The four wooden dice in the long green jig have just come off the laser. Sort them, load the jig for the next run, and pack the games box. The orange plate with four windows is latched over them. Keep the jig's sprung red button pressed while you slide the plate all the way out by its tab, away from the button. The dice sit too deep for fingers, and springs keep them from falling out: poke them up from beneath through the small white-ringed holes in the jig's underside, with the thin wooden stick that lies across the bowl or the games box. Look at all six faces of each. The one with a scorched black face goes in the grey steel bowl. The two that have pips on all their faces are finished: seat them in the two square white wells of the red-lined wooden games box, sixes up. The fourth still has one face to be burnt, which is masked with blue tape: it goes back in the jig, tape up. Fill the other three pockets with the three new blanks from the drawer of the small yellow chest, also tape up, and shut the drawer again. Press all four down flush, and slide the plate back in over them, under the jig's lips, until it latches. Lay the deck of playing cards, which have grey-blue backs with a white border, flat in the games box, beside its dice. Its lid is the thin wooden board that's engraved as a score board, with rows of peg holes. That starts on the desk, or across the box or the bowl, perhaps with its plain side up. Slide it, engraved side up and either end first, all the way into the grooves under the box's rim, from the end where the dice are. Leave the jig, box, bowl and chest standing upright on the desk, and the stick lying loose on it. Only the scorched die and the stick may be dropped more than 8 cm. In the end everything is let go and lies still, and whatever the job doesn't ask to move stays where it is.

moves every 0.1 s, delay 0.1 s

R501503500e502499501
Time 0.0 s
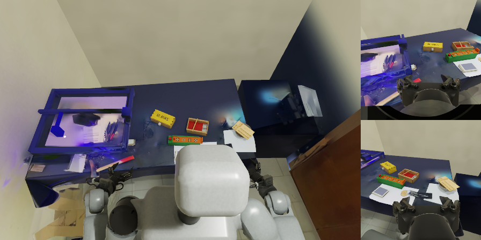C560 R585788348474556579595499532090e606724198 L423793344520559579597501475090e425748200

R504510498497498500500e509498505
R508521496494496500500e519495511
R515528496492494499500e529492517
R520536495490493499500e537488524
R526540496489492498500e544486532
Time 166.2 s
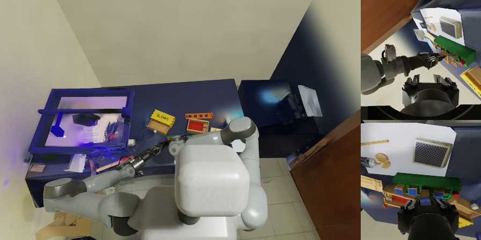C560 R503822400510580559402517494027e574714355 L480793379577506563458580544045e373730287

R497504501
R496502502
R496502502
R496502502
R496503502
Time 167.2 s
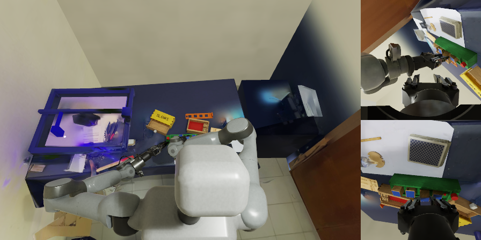C560 R501824402508578561401515494027e573716355 L480793379577506563458580544045e373730287

R505505495505500506490
R505506494505500505490
R505506494505500505490
R504506494502500503490
R504505495e508506497
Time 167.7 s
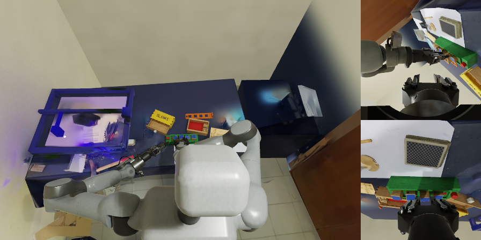C560 R501825401500572569400504495027e578719354 L480793379577506563458580544045e373730287

R503504497e505505498
R503504497
R503504497
R503504496
R503504496
R503503497
R503503497
R503503497
R503503497
R503503497
R502503497
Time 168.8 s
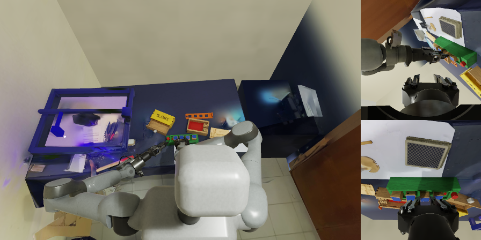C560 R502825401499572569400504495027e579720353 L480793379577506563458580544045e373730287

R502502498
R501502499
hold
hold
R500501499500500500514 L495506506490495495463
R500501499500500500509 L490511512480490489463
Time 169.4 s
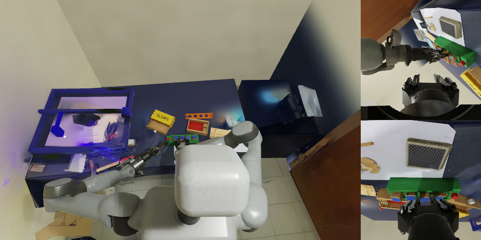C560 R502826400500573569400504495028e580720353 L479794380576507564459581541040e373730287

R500489500500500500508 L489513514475487487473
R498474502 L489514515473487486492
R492467505493502505500 L489513515473487485500
R487469504484504509500 L488513516473486486500
R483475509478507514500 L489513516473487486500
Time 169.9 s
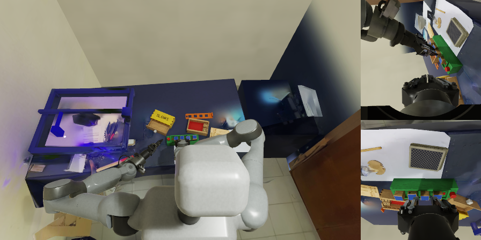C560 R502822397500580559400503496036e582717353 L472802388563521575479597490006e373730286

R483484510474509516500 L490511516473487486500
R485491512473511515464 L488510519473486486500e501504497
R484493512474511515464 L489509519474487486500e502506498
R486496510479508512474 L488512518474486486500
R488497509484506509494 L487513519473486486500
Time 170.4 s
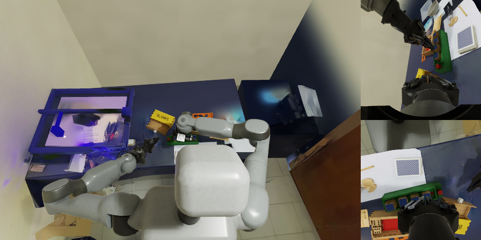C560 R494818396485598514403483514003e588716352 L465810395553544573513580442006e373731286

R492497507492504505500 L487512520474486486500
R496497507499502502500 L485511522474486486500
R497497504 L485513521473486486500
R497497503 L484512523474485487500
R497496504 L484514523474485487500e514518516
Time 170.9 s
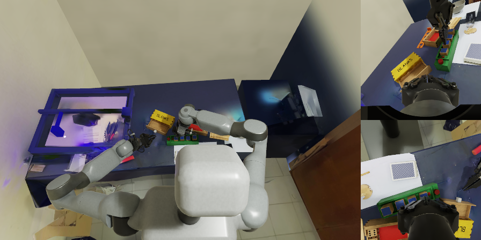C560 R493818396480598504404480521000e586718352 L458819402551563558548535420006e376735292

R497496504 L484516522473486487500e517520519
R497496504 L489527520482489491500
R497496504 L493537518491493495500
R497496504 L504527518496497498500
R498497503 L508513522
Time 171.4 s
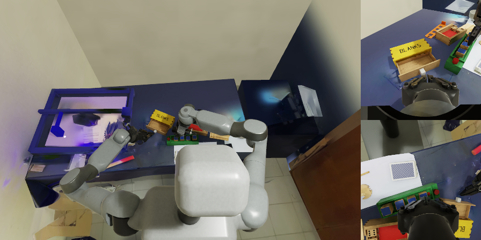C560 R492818397480598504404480521000e586718352 L454830411554570546565500424006e384744301

R499498502 L513499528
L513499528
L512500526
L511500525
L508500519
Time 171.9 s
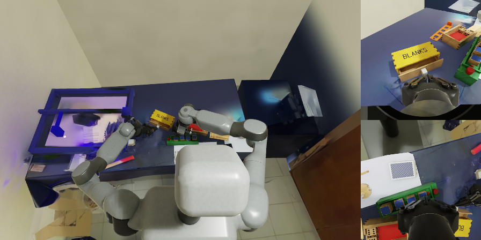C560 R492817397480598504404479521000e586718352 L460832423554570546565500424006e392748311

L506500514
L503501507
L502500503
hold
hold
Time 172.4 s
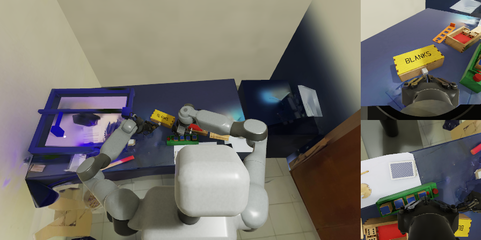C560 R492817397480598505404479521000e586718352 L461832428554571546566500425006e395749315

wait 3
R499510503 L498497495
R498519505 L495495488
R500526501 L492484486
R500526497 L494474488
R501524497 L498468493
R501522497 L499471494
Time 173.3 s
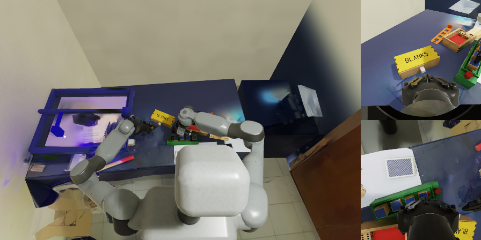C560 R491825399479598505405478521000e583722352 L459825423553571546566500425006e390746311

R502515497 L499484497
R502509496 L500494500
R501493497
R501482497
R510473500
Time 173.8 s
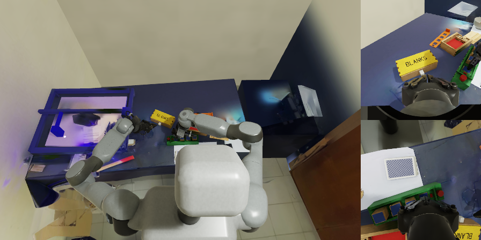C560 R491827398480598505404479521000e583723352 L459820422554571546565500424006e388743309

R519471503
R528489502
R530506502
R521519499
R510524498 Le498494503
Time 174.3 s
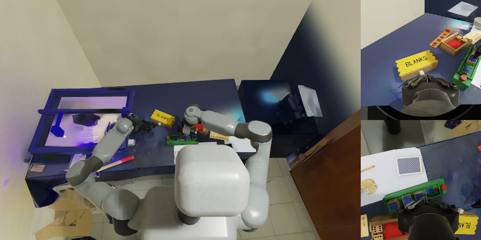C560 R500821400479598505404479520000e591719350 L459820422554571546565500424006e388743309

R502524496 Le498493503
R501523497 L498500499
R502516496
R502508496
R501493496
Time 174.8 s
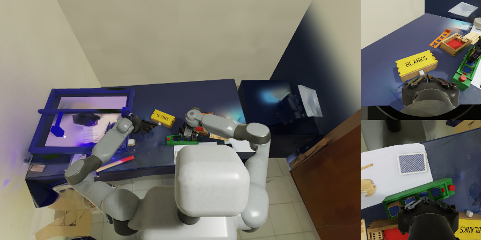C560 R501829400479598506405479521000e591722349 L459819422554570546566500424006e387742310

R501482496
R510473500
R519471503e518478496
R528489502e520486493
R531507502
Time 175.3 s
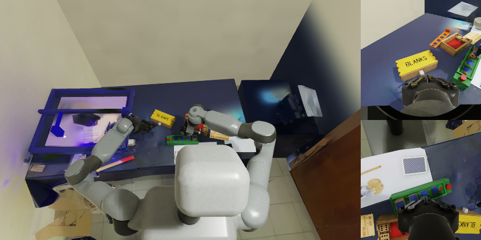C560 R505820399479598505404478520000e595718349 L459819422554571546566500424006e387741310

R522521499
R510524497 Le499494504
R502523496 Le499493504
R502524495
R502516496
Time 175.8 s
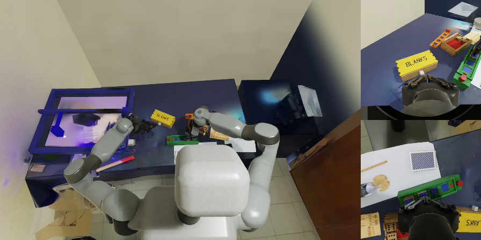C560 R511827401479598506405478521000e598719347 L459819422554570546566500424006e387740310

R502509496
R501493497
R501482497
R510473499
R519469503
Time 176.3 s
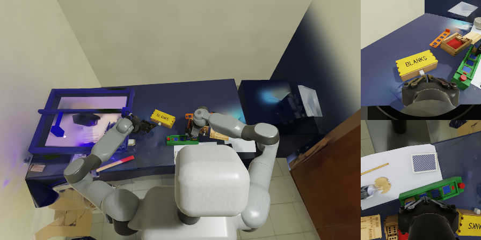C560 R512825399480598504404479520000e599718347 L459819422554571546566500424006e387740310

R528487503
R530504503
R520518500
R509523499
R502522498 Le499494504
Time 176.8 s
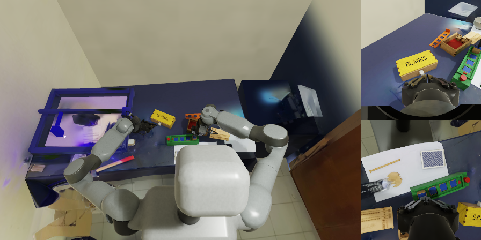C560 R522824401479598505404479520000e605716343 L459819422554571546566500424006e387740311

R501521497e494504503 Le499494504
R502514497e496501503
R502506498
R501503498
R501503498
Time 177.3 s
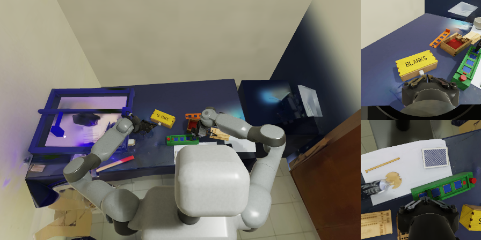C560 R522829401479598505404479520000e604717344 L459819422554571546565500424006e386738312

R501503498
R501504498
R501503498
R501503497
R501503497
R501503498
R501504498
R501504498
R501503497
R501503497
R502503498
R502491498 L512501490499508501540
R501479498 L523502479499516503540
R505473506499509503500 L536502470499525504540
R508472514499517506500 L544502462498530505539
R516485520499525508500 L547502460498531506527
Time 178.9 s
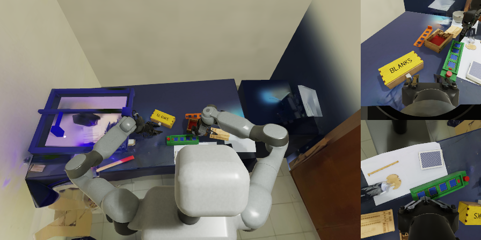C560 R522822401477597505407477528000e606715343 L469820412561574529543501410053e388737315

R517495523499530510500 L547502459498532506515
R520503521497532510526 L528501476499519503500
R520505521497532510526 L509500495500505501500e506505504
R519503522498532511522 L500516497500503501500e507512500
R519504520498532511506 L509529491499506501500
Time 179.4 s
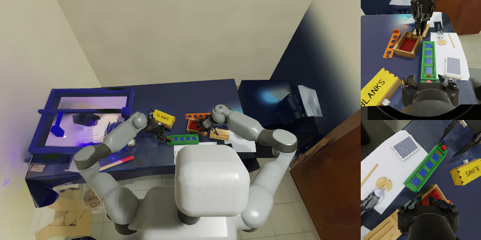C560 R529820413467593517440465572023e614718337 L484822401562578507510501400073e395736324

R520504520497532510500 L508534491498504501500
R518504520497531510500e508510489 L502532496
R517503521498531511500 L497520500500500501460
R518503521498531511500 L499508499500500501460
R518504520497531511500 L501501500500500500460
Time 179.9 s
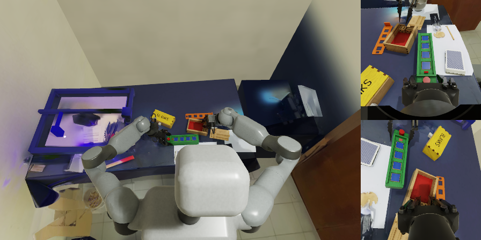C560 R536821425464587534496463593026e619725331 L486834399562579503505500400059e400741326

R518504520497532510500 L501500500500500500460
R517504520498532510500 L501501500500500500460
R514504520498531511500 L501503500500500500460
R513505519498530512500e493515499 L501503500
R513505520498531512500e492508504 L501502500
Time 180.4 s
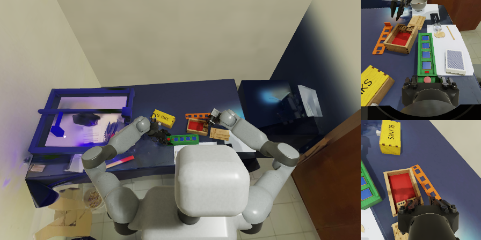C560 R545822437472583549554471579026e618735327 L486834399562579503505500400054e400741326

R516504520497531510500 L501502499
R514503520497530510500 L501502499
R513502522498530510500 L501502499
R513503522498531511500 L501502499
R510506520498529511500 L501502499
